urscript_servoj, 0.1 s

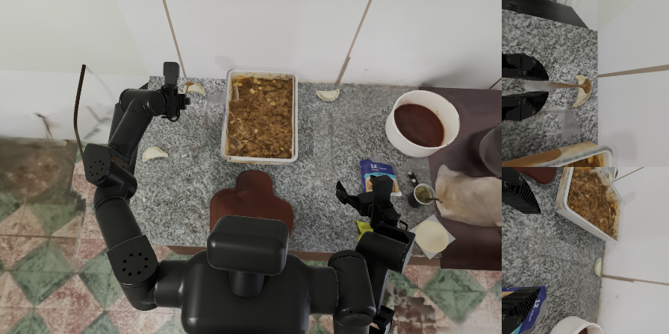R joints 22 -11 -31 -153 1 73 46, 373 -336 204, 78 21 -59, 25 -97 -3, 105. L joints -72 33 -64 -55 92 53 30, 682 281 143, 54 0 -84, 0 -100 0, 17. Camera -40 -5 1356, 36 1 -93, 4 -100 1
servoj([0.3798, -0.2007, -0.5354, -2.6767, 0.0203, 1.2734, 0.7977]) # right
rq_move(0) # right
servoj([-1.2597, 0.5840, -1.1198, -0.9576, 1.6005, 0.9275, 0.5187]) # left
rq_move(213) # left

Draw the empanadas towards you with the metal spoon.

servoj([-1.2606, 0.5642, -1.1300, -0.9345, 1.5774, 0.8994, 0.5009]) # left
rq_move(255) # left
